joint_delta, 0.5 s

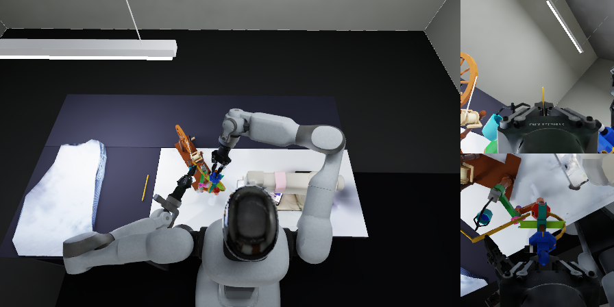R joints 50 80 -82 87 -122 2 71, 339 123 350, -38 30 -88, -58 -82 -4, 19. L joints -49 11 144 -122 -105 -44 28, 406 228 291, 88 -47 11, -41 -62 67, 3. Camera -170 42 1427, 50 1 -87, 1 -100 0

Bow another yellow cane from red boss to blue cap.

R500500500500500501500481 L422567575496572531458497
